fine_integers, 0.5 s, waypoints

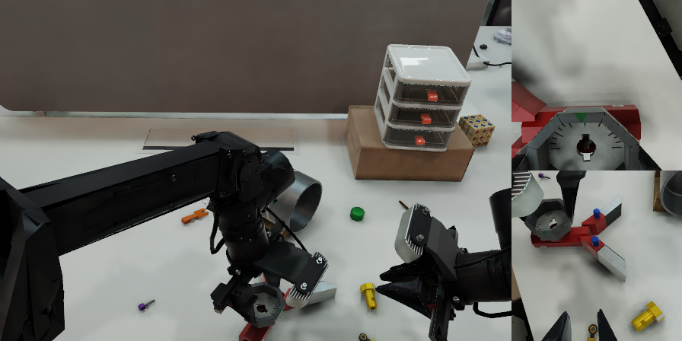R 295 -176 131, 35 72 -60, 90 -43 0, 19. L 309 -8 72, -15 -21 -97, -85 52 1, 64. Camera -43 1 606, 77 0 -63, 0 -100 0
29531,-17635,13115,-20714,-13008,-10380,1905,30946,-789,7158,14178,-25330,1709,6436

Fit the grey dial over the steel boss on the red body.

29555,-17670,13057,-20808,-13077,-10256,1983,30747,-1190,6758,14106,-25446,1675,2344
